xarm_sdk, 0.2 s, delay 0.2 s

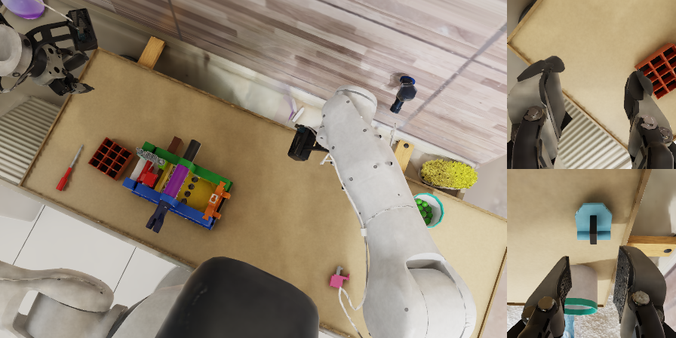R 470 -112 100, 1 -26 -97, 100 4 0, 35. L 389 460 208, 30 -29 -91, -70 -71 0, 45. Camera 189 1 1060, 19 8 -98, 40 -91 0
right.set_servo_cartesian([470.4, -112.2, 100.4, -179.7, 15.0, 92.4])
right.set_gripper_position(246)
left.set_servo_cartesian([388.9, 459.5, 208.2, 179.9, -24.7, -44.6])
left.set_gripper_position(319)

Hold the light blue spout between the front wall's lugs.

right.set_servo_cartesian([470.1, -119.6, 75.3, -179.7, 15.0, 92.5])
right.set_gripper_position(251)
left.set_servo_cartesian([389.0, 459.6, 208.4, 179.9, -24.7, -44.6])
left.set_gripper_position(329)
